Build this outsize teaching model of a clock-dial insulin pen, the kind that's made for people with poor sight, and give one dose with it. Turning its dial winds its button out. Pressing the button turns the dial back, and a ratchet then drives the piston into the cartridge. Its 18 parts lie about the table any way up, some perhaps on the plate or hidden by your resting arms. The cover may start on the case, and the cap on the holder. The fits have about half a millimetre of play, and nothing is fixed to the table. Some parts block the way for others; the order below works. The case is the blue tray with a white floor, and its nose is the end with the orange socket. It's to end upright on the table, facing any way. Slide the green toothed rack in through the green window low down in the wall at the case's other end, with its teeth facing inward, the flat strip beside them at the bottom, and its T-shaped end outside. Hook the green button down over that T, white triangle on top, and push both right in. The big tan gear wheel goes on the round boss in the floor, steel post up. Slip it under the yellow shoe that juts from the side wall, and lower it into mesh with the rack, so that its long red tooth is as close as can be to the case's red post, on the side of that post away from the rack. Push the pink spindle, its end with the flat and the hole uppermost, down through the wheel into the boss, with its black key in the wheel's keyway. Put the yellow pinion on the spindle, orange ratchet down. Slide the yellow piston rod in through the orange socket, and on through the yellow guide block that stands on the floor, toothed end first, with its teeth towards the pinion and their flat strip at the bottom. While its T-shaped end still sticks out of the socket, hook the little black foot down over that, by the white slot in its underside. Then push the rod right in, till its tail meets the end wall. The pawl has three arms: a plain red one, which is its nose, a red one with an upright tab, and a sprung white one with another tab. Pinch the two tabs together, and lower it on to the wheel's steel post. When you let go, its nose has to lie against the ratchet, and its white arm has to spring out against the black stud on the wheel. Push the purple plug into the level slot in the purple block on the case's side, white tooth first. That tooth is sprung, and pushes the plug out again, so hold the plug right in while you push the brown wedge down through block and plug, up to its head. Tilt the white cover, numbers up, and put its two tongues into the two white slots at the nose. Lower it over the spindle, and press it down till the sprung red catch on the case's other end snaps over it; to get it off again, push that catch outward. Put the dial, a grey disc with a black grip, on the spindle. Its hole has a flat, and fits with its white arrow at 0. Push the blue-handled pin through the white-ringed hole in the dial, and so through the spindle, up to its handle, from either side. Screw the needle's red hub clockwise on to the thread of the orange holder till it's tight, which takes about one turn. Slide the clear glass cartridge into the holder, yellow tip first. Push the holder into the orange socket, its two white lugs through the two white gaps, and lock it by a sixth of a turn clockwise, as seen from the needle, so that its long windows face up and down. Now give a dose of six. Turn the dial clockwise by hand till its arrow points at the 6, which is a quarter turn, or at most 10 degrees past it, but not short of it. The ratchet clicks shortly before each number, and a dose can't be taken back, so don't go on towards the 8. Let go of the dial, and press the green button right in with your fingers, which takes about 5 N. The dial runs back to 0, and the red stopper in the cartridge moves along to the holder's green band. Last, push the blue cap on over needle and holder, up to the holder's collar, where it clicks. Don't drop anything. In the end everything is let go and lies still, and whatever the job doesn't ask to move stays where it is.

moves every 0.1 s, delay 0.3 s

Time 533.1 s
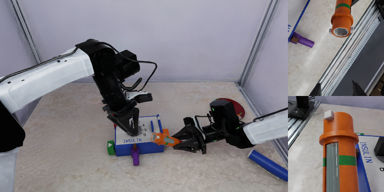C540 R525633348404526492489491599032 L490611340537588471559453434039

R535500501504500498490 L503500515510487502500
R532502501505499497490 L503502516510486503500
R532502503506499496490 L503502517510485503500
R538502509508501496490 L502502519511484504500
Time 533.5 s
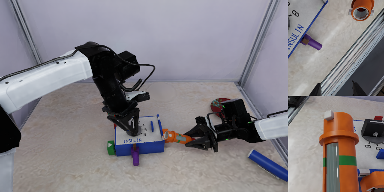C540 R536635352405531498494487599032 L490613344536591479567459438039

R529497510508501498490 L502500516510487502500
R526501512509501496490 L502500517510485502500
R524507514510502494490 L501501518511484503500
R527511520510505493490 L502501520512483503500
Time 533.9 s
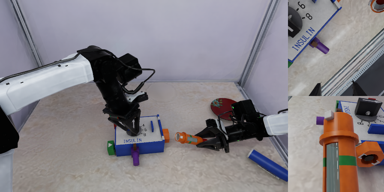C540 R547639354407537504497482598032 L490617347533594488575466444039

R523520529512509490490 L502503523513480504500
R514526533513510488490 L501505525514478505500
R507521527512508490490 L501503522512481504500
R494523524510509490490 L501503522512482504500
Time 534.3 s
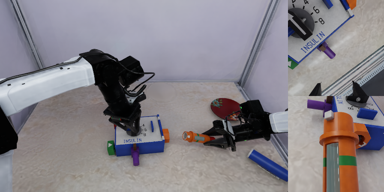C540 R555642358410542512500474597032 L489619350529596497583473451039

R482523523509509491490 L502505522512482504500
R474524525510510491490 L502508523512481505500
R473518522508509494490 L502513525512479506500
R477508520507509496490 L501517526512477507500
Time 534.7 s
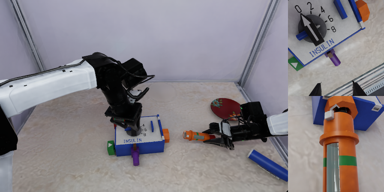C540 R556649365416549523504463593032 L489621354524597508590481462039

R484498517505507498490 L501516524511480506500
R492495514504506500490 L501515524511480506505
R499497511502505500490 L502512523512481506505
R501498509501504500490 L502512523512482506500
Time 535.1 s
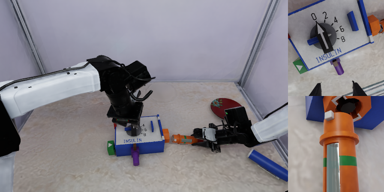C540 R547656368421553529505457590032 L489623358517597518596488475039

R500499506 L503508520510486504500
R500499504 L504502520510487502500
R500499503 L505497520511488501500
R499499503 L506497521512487501500
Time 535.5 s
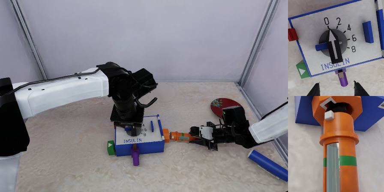C540 R546656370422553533508455589032 L488629361506597525599497488043

R499499502 L505500520511487503500
R499499502 L504502519510487503500
R499498502 L503501516510489503500
R499498502 L500499512508492503500
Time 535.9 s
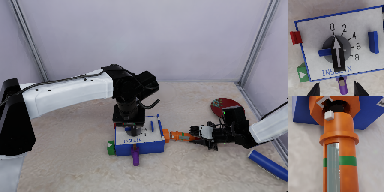C540 R546656371423553534509456589032 L488630364502596529600499496043

R499498502 L500496510507494502500
R499498502 L501496508506496502500
R499498502 L501496508506496502500
R499498502 L501497508506496502500
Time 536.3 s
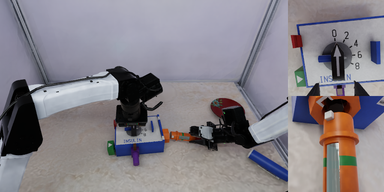C540 R546656371423553534509456589032 L489632366499595533600500503043

R499498502 L501497507505497501500
R499498502 L500498505503498501500
R500498501 L500498503
L500499502
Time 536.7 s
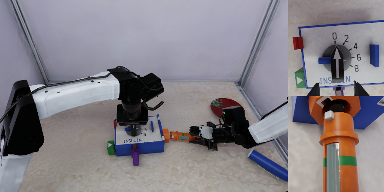C540 R546656371423553534509456589032 L489631368497594535600501505043

hold
hold
hold
hold
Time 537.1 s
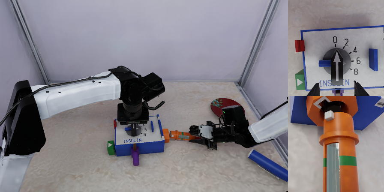C540 R546655371423553535509455589032 L489630369496592538600501507043

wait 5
L499508503
L499515506
L499515506
L500518507
L501517509
L501517510
L500517510
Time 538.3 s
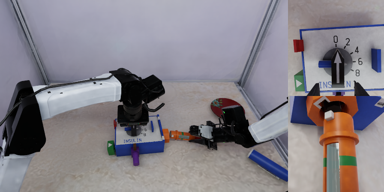C540 R546655371423553535509455589032 L489633369495593537600502507043

L500516509
L500514508
L501514508
L501513507
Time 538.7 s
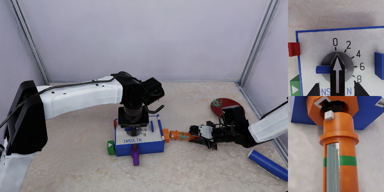C540 R546655371423553534509455589032 L489636370495593538600502507043

L500512506
L500511505
L500508504
L500507504
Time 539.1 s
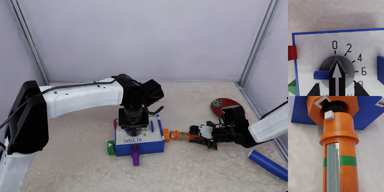C540 R546656371423553534509456589032 L489639371496592538600502507043

L500507503
L499507503
L499507503
L499506503
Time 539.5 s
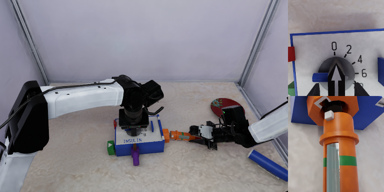C540 R546656371423553534509456589032 L489639372496592538600502507043

L500504502499501501495
L501501501500501501495
L501499499500501500492
L501497500500500500492
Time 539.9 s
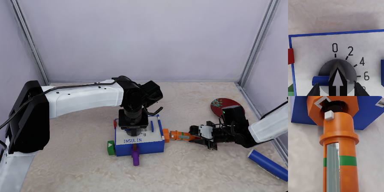C540 R546655371423553534509455589032 L489641373496593537600502506043

L502496500500500499492
L501496500501500499492
L501496500501500499492
L501496500501500500492
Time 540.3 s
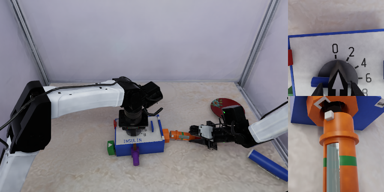C540 R546655371423553535509455589032 L488642373495593537600503506033

L501497500500500500492
L501497500501500499492
L501497501501499499492
L501497500500500500492
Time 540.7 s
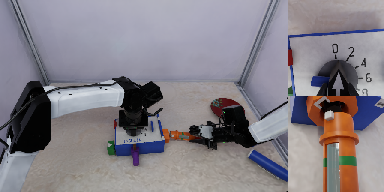C540 R546655371423553535509455589032 L488642373495593537600503506022

L500497501500499500495
L500497501500499500495
L500498501500499500506
L501498501
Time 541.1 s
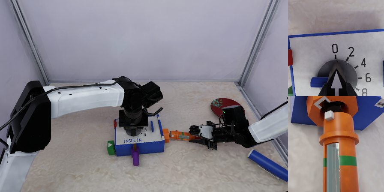C540 R546655371423553535509455589032 L488642373495593537600503506020

L500498501
L500498501
hold
hold
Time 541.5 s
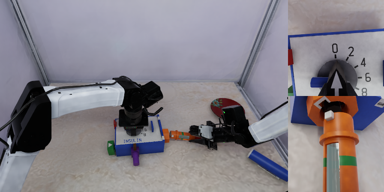C540 R546655371423553535509455589032 L489642373495593537600503506020

hold
R497500499
R494500499
R494500499
R495500499
R497500501
R499500502
R499500502
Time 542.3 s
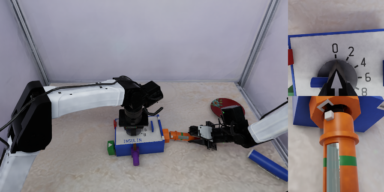C540 R545655370422553534508455589032 L488642373495593536600503506020

R499500502
R499500502
R500500503
R501500503
R501500502
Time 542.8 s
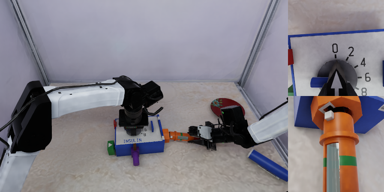C540 R545655370422553533508456589032 L489642373495593536600503506020

hold
hold
hold
hold
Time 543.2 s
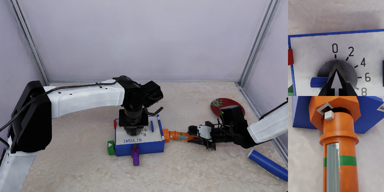C540 R545655371422553534509456589032 L489642373495593536600503506020

hold
R498500500
R496500500
R495500500
R495500500
R495500501
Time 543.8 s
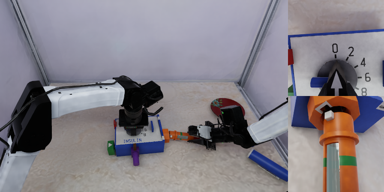C540 R545655371423553535509455589032 L489642373495593536600503506020

R495501501
R496500501
R496500501
R496500501
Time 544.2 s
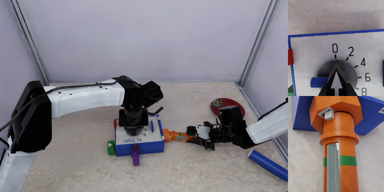C540 R543655370423553534509455589032 L489642373495593536600503506020

R496500501
R496499501
R496499501
R497500501
R497499501
R497499501
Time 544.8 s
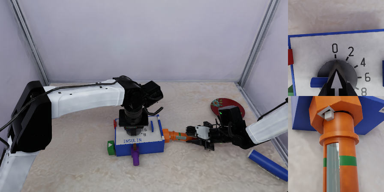C540 R543655370423554535509455589032 L489642373495593536600503506020

R497499501
R498499501
R498499501
hold
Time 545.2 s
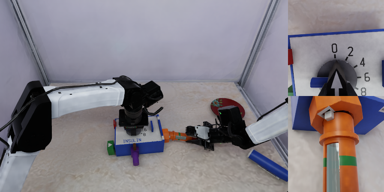C540 R543655370423554535510455589032 L488641373495593537600503506020

hold
R498498501501498498490
R498497502501496496490
R498496503501495494490
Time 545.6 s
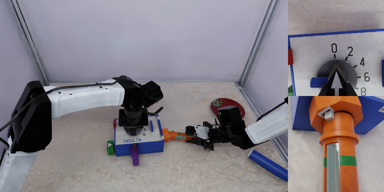C540 R543655371423553535510455589032 L488641373495593537600503506020

R498496502501494493490
R499495501501494492490 L502500499
R499495500501495492490 L503500499
R499495499501495491490 L503500499
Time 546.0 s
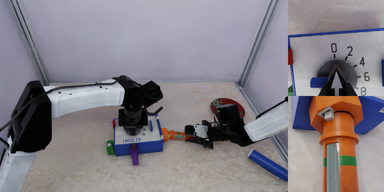C540 R542655372424555534506455589032 L488641373494593537600504506020

R499495498501495491490 L504500499
R498494497501495490490 L505500499
R498494497500495490490 L505500499
R495495495500497492490 L506500498
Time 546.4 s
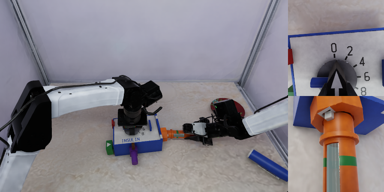C540 R541654373425559531500454589032 L487641373493593537600505507020

R493496494500498494490 L506500498
R492498493500499496490 L507500498500502497500
R490498493499499497490 L507500498500502497500
R488499492 L507500498501502497500
